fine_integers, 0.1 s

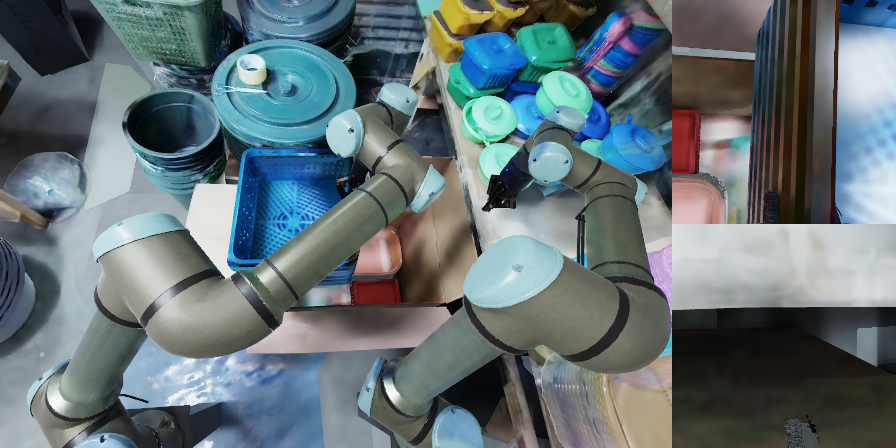R 553 -574 797, -22 9 -97, -97 3 22, 0. L 526 -153 845, -26 15 -96, 0 99 15, 20. Camera 139 5 1574, 41 -14 -90, -5 -99 13
55285,-57375,79702,20948,-21844,-3336,0,52578,-15345,84538,290,-28759,-2187,1995

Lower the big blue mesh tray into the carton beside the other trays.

55267,-57378,79710,20951,-21839,-3315,3,52557,-15924,83993,308,-28751,-2153,0
